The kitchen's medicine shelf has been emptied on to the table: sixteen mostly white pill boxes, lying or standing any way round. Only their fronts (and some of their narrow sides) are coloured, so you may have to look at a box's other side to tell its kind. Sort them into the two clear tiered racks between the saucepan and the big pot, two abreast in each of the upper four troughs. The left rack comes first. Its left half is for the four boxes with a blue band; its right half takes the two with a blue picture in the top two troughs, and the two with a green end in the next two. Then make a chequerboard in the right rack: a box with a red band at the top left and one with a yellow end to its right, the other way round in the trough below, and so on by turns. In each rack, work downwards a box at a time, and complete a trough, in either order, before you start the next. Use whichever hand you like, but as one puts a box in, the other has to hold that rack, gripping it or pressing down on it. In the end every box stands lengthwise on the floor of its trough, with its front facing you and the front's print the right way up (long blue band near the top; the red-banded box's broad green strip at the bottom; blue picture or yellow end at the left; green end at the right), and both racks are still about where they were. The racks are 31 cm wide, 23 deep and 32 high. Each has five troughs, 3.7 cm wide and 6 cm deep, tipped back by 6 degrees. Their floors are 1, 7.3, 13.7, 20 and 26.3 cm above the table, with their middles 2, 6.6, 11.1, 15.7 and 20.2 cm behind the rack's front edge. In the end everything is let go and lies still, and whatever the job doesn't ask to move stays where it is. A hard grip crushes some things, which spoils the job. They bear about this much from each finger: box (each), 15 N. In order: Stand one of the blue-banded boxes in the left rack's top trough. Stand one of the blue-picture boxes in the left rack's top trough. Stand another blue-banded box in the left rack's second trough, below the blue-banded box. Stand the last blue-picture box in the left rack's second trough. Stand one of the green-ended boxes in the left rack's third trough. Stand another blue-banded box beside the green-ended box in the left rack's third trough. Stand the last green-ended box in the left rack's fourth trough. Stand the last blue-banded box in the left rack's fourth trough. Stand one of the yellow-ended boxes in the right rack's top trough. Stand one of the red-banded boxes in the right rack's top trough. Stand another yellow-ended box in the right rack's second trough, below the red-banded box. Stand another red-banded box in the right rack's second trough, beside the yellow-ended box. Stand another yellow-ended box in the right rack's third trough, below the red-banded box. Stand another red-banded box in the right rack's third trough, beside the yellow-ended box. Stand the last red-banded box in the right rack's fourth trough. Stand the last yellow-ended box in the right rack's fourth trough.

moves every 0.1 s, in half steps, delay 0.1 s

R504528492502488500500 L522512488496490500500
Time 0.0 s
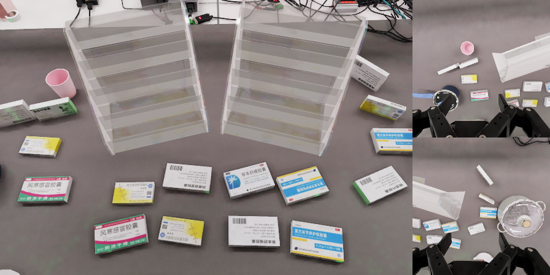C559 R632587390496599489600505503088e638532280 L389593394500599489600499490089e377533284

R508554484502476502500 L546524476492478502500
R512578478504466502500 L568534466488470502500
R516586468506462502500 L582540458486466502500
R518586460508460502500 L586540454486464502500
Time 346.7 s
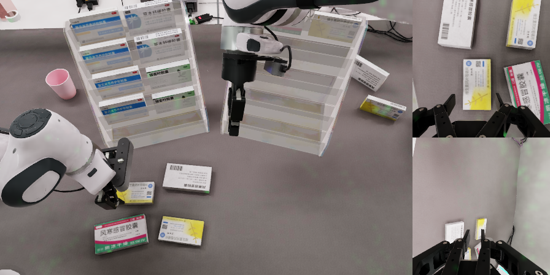C559 R515647341491576436500435424025e606557310 L441693324519598502502502400079e384534286

L516526500
L514528500
L514530498
L514530498
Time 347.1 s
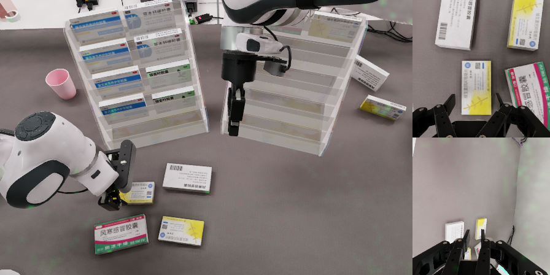C559 R515647341491576436500435424025e606557310 L442695324519598502502502400079e386536289

L514526496
L512520496
L508516498
L506512498
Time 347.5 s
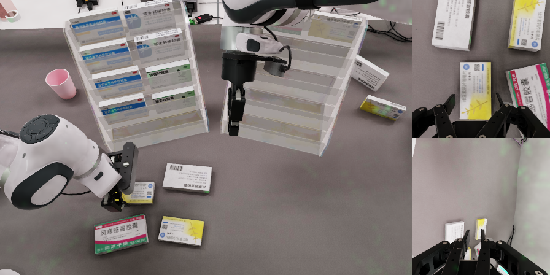C559 R515647341491576436500435424025e606557310 L443697324519598502502501400079e387537291

L504512500
L506510498
L506510498
L506508498
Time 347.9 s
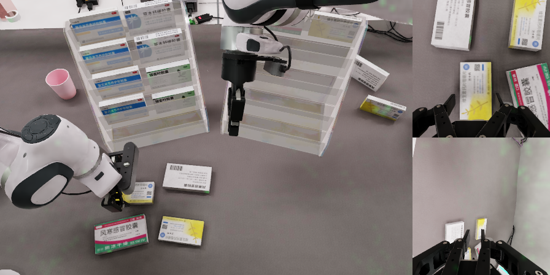C559 R515647341491576436500435424025e606557310 L443698324519598501502501400079e388537292

L504506498
hold
hold
hold
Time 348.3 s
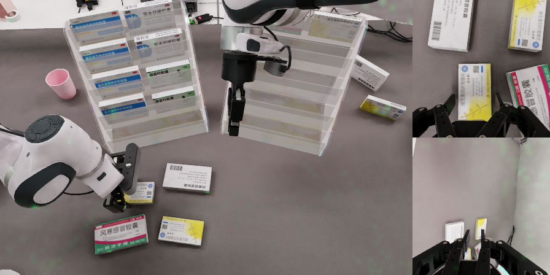C559 R515647341492576436500435424025e606557310 L444699324520598500501500400079e388538294

L498496500
L498496500
L498496500
L498496500
L498496500
L498496500
L498496500
L498496500
L498496500
L498496500
L498496500
L498496500
L496498500
L496498500
L496500498
L496500498
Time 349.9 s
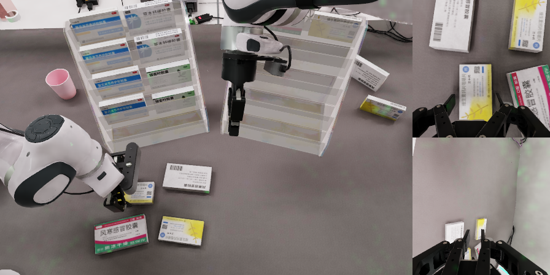C559 R515647341492576436500435424025e606557310 L444699324520598501501500400079e388538294

L496500496
L496500498
L496500498
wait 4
R502500500500500500525 L500500500500500502477
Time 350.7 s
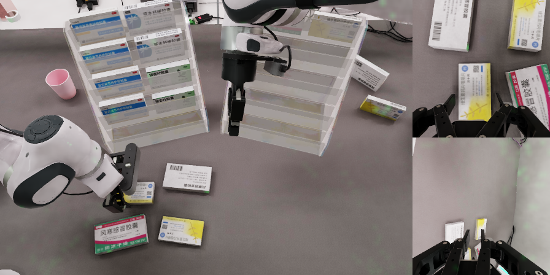C559 R515647341492576436500435424025e606557310 L444699324519598501501500400079e388538293

R502500500500500500525 L500502500500500502477
R502500500500500500524 L500502500500500502479
R502500500500500500512
hold
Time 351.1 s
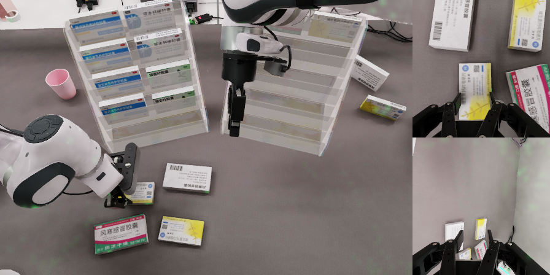C559 R515647341492576436500435424050e606557310 L444698324519598501501500400056e388538293

hold
hold
hold
hold
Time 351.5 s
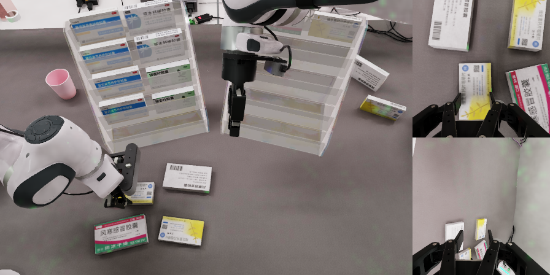C559 R515647341492576436500435424050e606557310 L444699324519598501501501400056e388538293

hold
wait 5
L502478502
L504454502
L520430504
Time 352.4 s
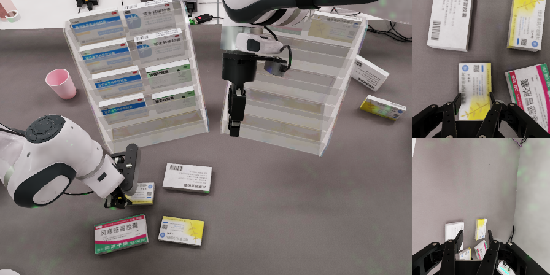C559 R515647341492576436500435424050e606557310 L444698323518598500501500400056e388537292

L528416512
L528420516
L540428518506504502500
L554436518506504502500e508482444
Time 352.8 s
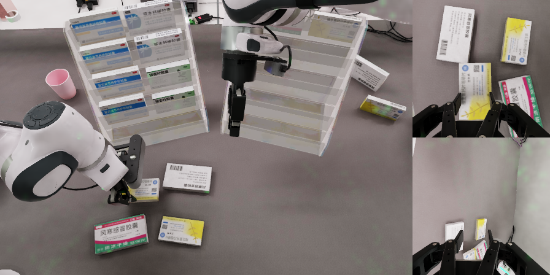C559 R515647341492576436500435424050e606557310 L451686322519598498503498400056e383533283

L552452520506504500500e510490464
L566454522
L576454524
L592452524
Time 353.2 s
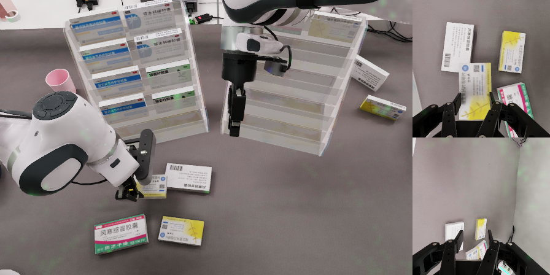C559 R515647341492576436500435424050e606557310 L458681323517598499501498400056e385531278

L602452522506500496500
L608454522522502496500
L608456522536502494500
L600462520542502492500
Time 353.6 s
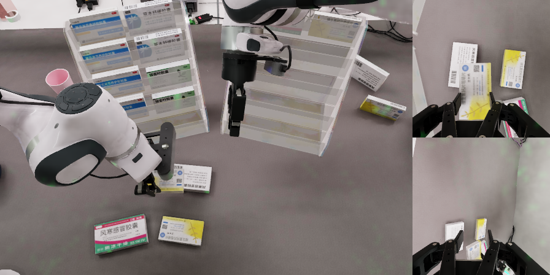C559 R515647341492576436500435424050e606557310 L471675325516598506501506400056e388532278

L582468516536502490500
L576468514534502490500
L560474516526504490500
L572470516532504490500
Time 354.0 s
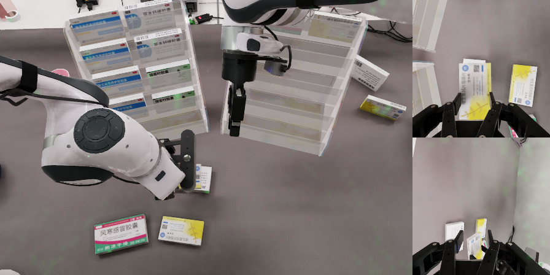C559 R515647341492576436500435424050e606557310 L480672326517596523501524403056e392532277

L582470514538504492500
L596468514544504494500
L608470510546504496500
L612472510546504498500
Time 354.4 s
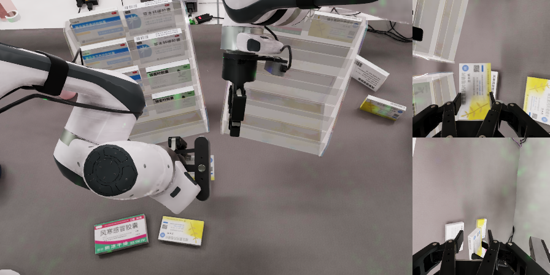C559 R515647341492576435500435424050e606557310 L489666329519587545502546411056e395533276

L610478512544504498500
L598482516542504500500
L586488518536504500500
L566498516524504500500
